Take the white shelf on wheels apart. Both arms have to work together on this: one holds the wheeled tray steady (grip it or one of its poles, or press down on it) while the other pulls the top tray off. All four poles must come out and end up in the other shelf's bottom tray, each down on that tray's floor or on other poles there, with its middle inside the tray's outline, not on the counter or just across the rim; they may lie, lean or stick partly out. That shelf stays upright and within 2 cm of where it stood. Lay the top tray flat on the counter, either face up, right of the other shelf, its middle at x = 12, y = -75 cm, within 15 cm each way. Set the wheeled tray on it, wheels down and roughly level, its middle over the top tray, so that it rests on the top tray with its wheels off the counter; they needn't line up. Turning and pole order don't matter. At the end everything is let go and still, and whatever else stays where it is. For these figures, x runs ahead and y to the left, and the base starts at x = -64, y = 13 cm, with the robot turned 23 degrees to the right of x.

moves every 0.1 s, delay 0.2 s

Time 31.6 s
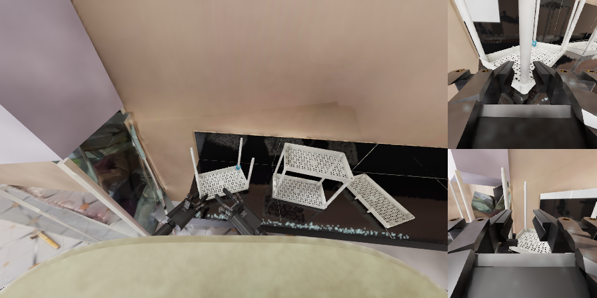C545 R492656340431492572573501569035e599637231 L472687354554524581583499445031e403638222 E500545

R480492503501497500500
R490497501
R497500501
hold
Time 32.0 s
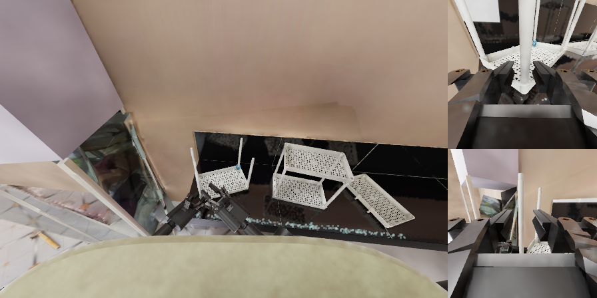C545 R479651342427490568568500573035e594637240 L472687354554524581583499445031e403638222 E500545

hold
hold
R495500504 L499502500
R490499508 L500503500
R481496516501500500496 L499505499
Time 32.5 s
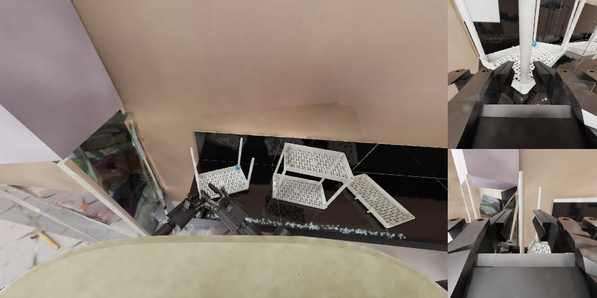C545 R478651342427490568568500573035e593637241 L472687354554524581583499445031e403638222 E500545

R474495522 L499506499
R478494518500500500494 L499506499
R486497512 L499506499
R494499506500500500471 L499505499
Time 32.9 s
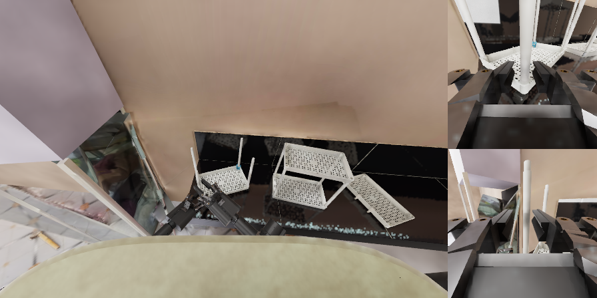C545 R469650348426490567567500574031e586636247 L472687354554523581583499445031e403638223 E500545

R498499501500500500472 L499504499
R499501500500500500484 L499504499
R500501500500500500492 L499504499
R500500500500500500492 L499504499
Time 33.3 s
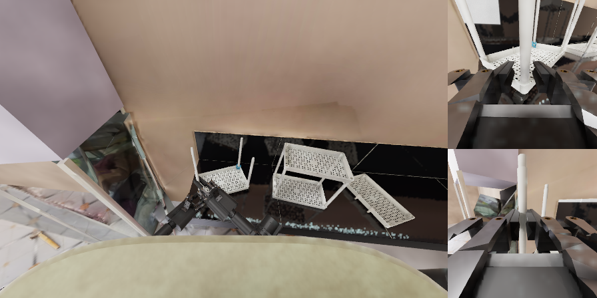C545 R468650351427490568568500573010e583635250 L472687354554522581583499445031e404638223 E500545

R500500500500500500492 L499504498
R500496500 L500504499
R500492500 L499504499
R500487500 L499504499
R500483499 L499504499
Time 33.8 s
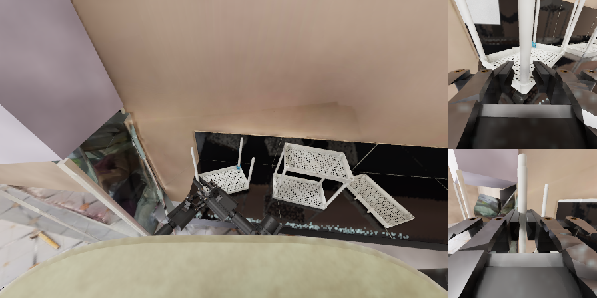C545 R468650351427491568568499573010e583635250 L472687354554522581583499445031e404638223 E500545

R500476499 L499504499
R499468500 L499504499
R500479500 L500499500
R500486500 L501494501
